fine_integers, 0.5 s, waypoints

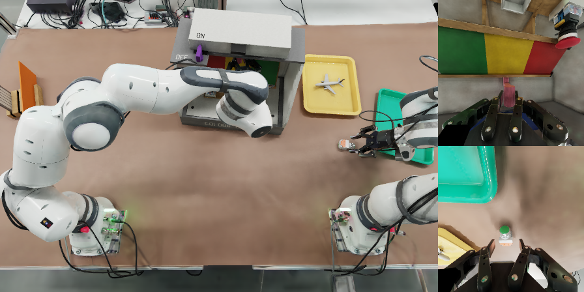R 283 -552 45, 16 56 -81, -97 24 -2, 60. L 554 -53 285, 97 14 -19, -14 99 0, 28. Camera -88 16 1042, 35 1 -94, 0 -100 -1
28313,-55186,4540,-16044,20374,4978,5958,55396,-5281,28544,-1289,17533,1044,2817

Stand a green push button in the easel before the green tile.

28846,-54984,2106,-16445,20578,5042,5974,55402,-5285,28235,-1277,17628,1059,0
